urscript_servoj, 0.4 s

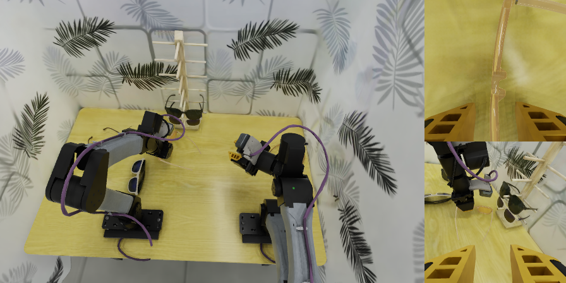R joints 0 23 29 -34 -52 -41, 169 -100 233, 54 79 -28, 83 -46 31, 27. L joints -14 78 33 -21 0 4, 269 164 35, 39 -10 -91, -30 -95 -2, 32. Camera -195 -49 871, 52 2 -86, 4 -100 0
servoj([0.0003, 0.3946, 0.5026, -0.5924, -0.9084, -0.7232]) # right
rq_move(181) # right
servoj([-0.2412, 1.3680, 0.5742, -0.3592, 0.0078, 0.0729]) # left
rq_move(167) # left

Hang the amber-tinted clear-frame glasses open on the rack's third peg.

rq_move(179) # right
servoj([-0.2421, 1.3828, 0.5781, -0.3632, 0.0073, 0.0722]) # left
